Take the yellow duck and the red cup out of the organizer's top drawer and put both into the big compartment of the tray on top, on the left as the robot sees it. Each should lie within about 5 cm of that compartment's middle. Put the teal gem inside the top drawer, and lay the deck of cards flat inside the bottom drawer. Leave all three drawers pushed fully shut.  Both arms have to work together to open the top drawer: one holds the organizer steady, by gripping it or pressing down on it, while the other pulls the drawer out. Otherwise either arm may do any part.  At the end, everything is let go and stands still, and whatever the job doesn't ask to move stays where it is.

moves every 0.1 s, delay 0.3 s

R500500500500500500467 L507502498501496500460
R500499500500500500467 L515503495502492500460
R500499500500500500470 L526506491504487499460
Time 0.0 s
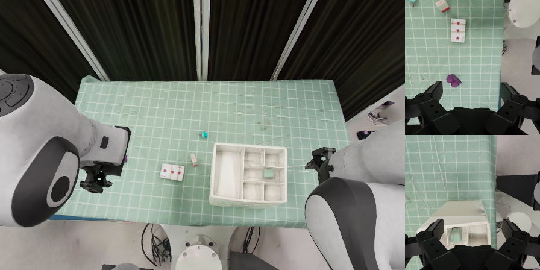C568 R566640271500600500490500401085e557556153 L443638284500600502488502401085e432556164

R500499500500500500479 L531507489505483499460
R500500500500500500488 L533508489505482499460
L534508489504482499460
L520504494502490499460
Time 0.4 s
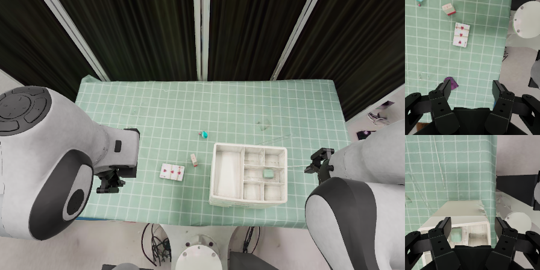C568 R566639271500600500490500401060e557556153 L451639281500600505504505400057e433558161

L520505494503490498468
L526505493504484497478
L522506492503490499488
L522505492503490499500
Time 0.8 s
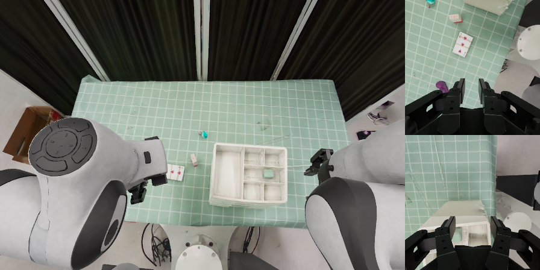C568 R566639271500600500490500401052e557556153 L462642277501599510528510404012e435562155

L524505494504484496500
L521506493503490499500
L522506491503490499499
L525505493503484496499
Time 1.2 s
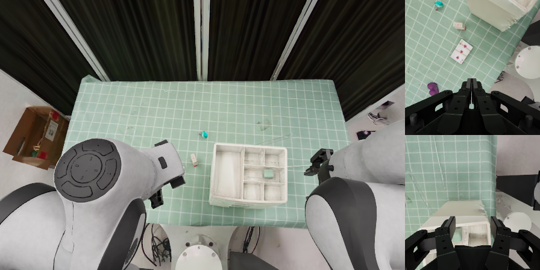C568 R566639271500600500490500401052e557556153 L473644274501599516547513413002e436564151

L521505494503490498499
L521506491503490498499
L525506492504484495499
L521506493503490498499
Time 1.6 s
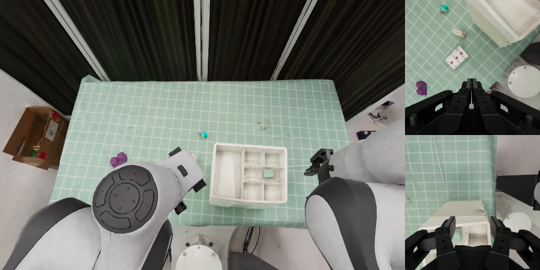C568 R566639271500600500490500401052e557556153 L483647270500598520560516422002e437567148

R493500506 L521506491503490498499
R486500513 L523506491503484495499e509511490
R477500521 L531510486505483495499e510515486
R474500525 L530511485505483496499
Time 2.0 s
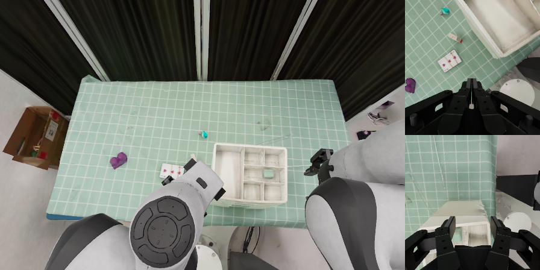C568 R566639272500600501490500401052e557555154 L490648267501597524575515435002e438570145

R484499517 L516506493503490497499
R484499516 L515507492502491497499
R480499519500499500500 L518508490503487495499
R478500520 L518509488503489497499
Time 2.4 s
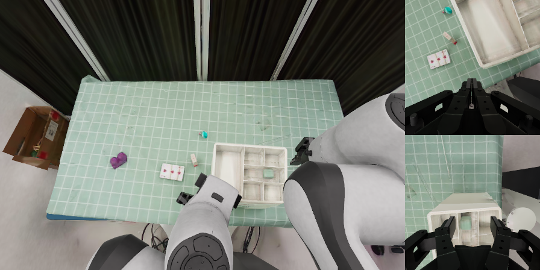C568 R557640280500600500490500400052e557552162 L501652262501595530587514453002e441575141

R478501522 L516509487503489496499
R482499520 L513508489502489495499
R479498520 L514510488503490496499
R488500511 L508506493502494498499e503513490
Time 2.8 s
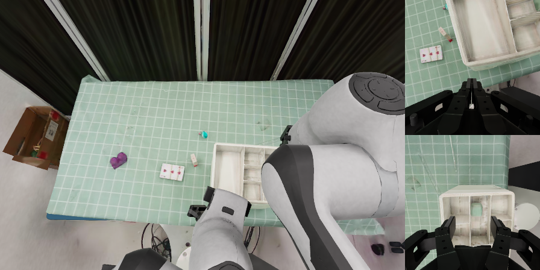C568 R549640287500600500491500400052e557549170 L508655257502594533595509470002e441578138

R492500509 L505505495501496498499e503513491
R491500509 L504505495501495497499
R488500511 L506506493501495498499
R491501509 L505504493501496498499
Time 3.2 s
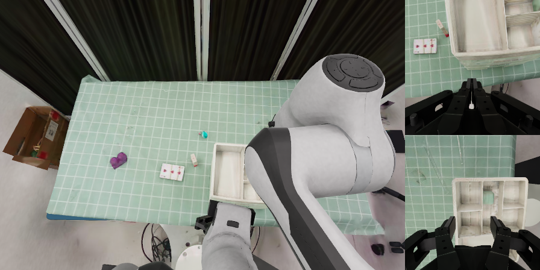C568 R544639293500600500491500400052e557548177 L511658254502593536598505481002e441582135

R494500507 L503503495501496498499
R494499506 L502503496501497499499
R494500507 L502504496501497499499
R494500507 L503503496501497498499
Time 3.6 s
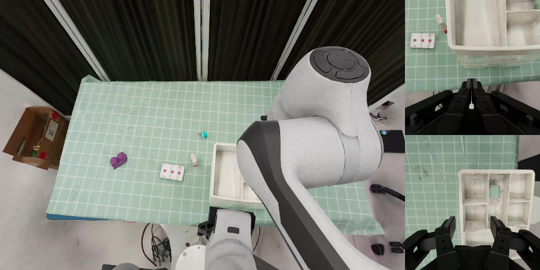C568 R540639296500600500491500400052e556548180 L513660251503593537599502487002e441585133

R494500506 L503503496501497498499
R496500504 L502502497e502509495
R499500502 L501501499e503507496
hold
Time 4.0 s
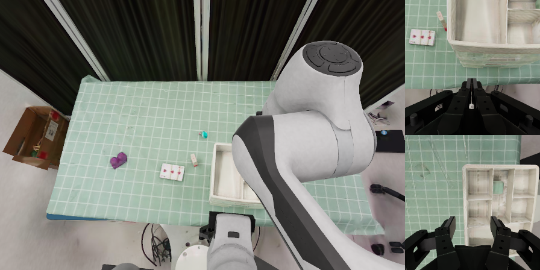C568 R538639299500600500491500400052e556547182 L514661250503592539600501492002e441587132

hold
hold
hold
hold
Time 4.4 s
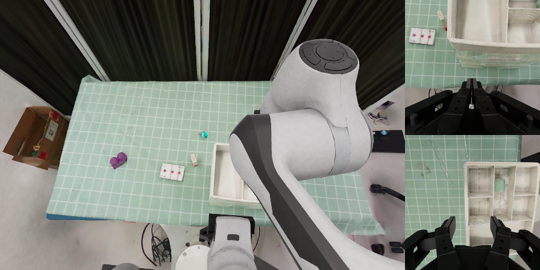C568 R537639299500600500491500400052e556547183 L514661250503592539600501492002e441588131

hold
hold
R500508503499499500478 L504506507
R500516506499499500478 L507511513
R500520508500500500482 L505519520
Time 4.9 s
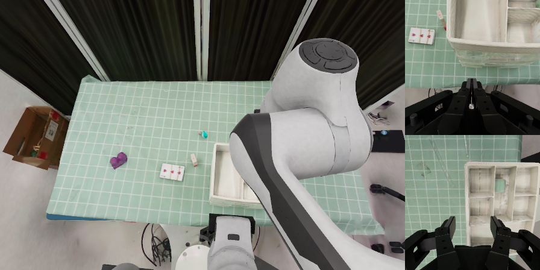C568 R538639299500600500491500400052e556547184 L514661250503592539600500492002e443587132

R500517506501500500490 L501520519
R500510502 L498516513
R500510501 L499512509
R500512501 L499510508
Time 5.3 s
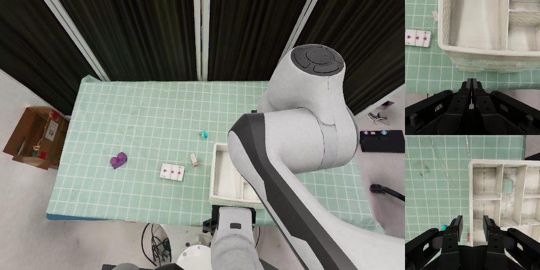C568 R538646302500600499491500400030e556547188 L516668256502592538600501492002e450583135

R500513501 L499510509e514499506
R500508501 L499506507e511502502
R500505501 L500505503
R500505500 L500506501
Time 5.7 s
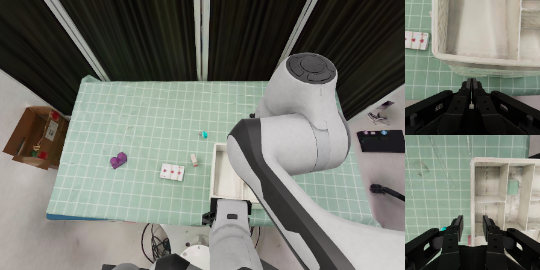C568 R538650302500600500492500400030e556547190 L515672259503592539600500492002e455580139

R500508500 L500507502
R499508500 L500507503
R499507500 L500507503
R500505500 L500505501
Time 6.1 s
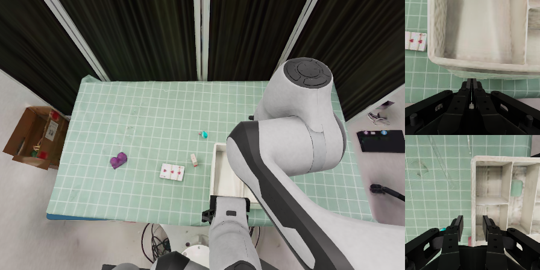C568 R538653302500600500492500400030e556547191 L515675260503592539600500492002e458580140

R500503500 L499504500
R500501500 L499504499e503503499
L499504499e503503499
L499504499
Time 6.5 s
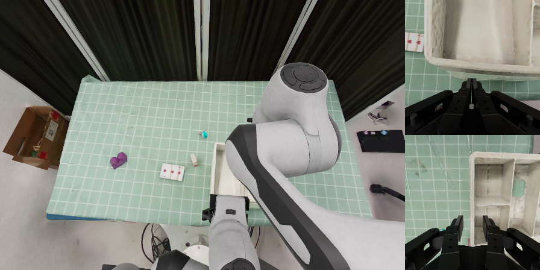C568 R538655302500600500492500400030e556547192 L516676261503592539600500492002e460580141

L499504499
L499504499
L499504499
L499504499
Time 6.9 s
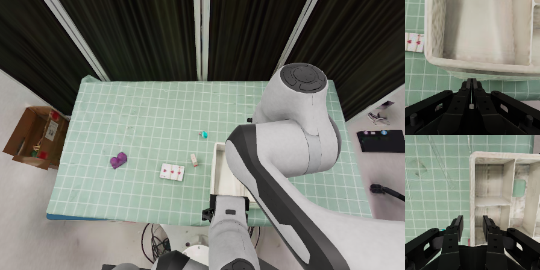C568 R538655302500600500492500400030e556547192 L516676261503592540600500492002e460580140

R501499500500500500470 L499504499
R502499501500500500470 L499504499
R502499501500500500473 L499504499
R500499501500500500482 L499504499
R499500500500500500491 L499504499
R499500500500500500493 L499504499
